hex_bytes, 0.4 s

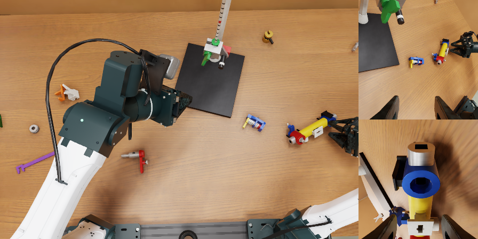R 464 875 266, -60 63 50, 30 75 -59, 43. L 8 607 253, 69 61 38, 71 -49 -50, 34. Camera 928, 0 95 32, 100 0 0

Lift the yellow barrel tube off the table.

8068068508008008008C3800800800800800800A24
